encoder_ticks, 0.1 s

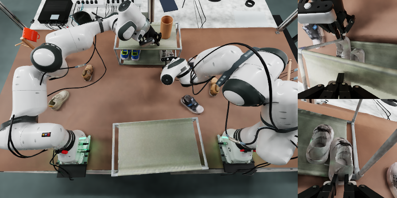R joints 53 39 -12 -109 -86 145 115, 583 -154 46, 76 -20 -62, -2 -96 29, 16. L joints 2 69 -68 -70 52 133 125, 641 -42 204, 11 -51 -85, 6 86 -51, 0. Camera -50 18 932, 35 1 -94, -1 -100 -1
2650,2489,1908,807,1072,3700,3360,16,2067,2838,1274,1249,2639,3556,3469,0

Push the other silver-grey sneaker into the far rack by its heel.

2656,2549,1916,884,1126,3627,3245,16,2063,2845,1279,1253,2640,3552,3473,0
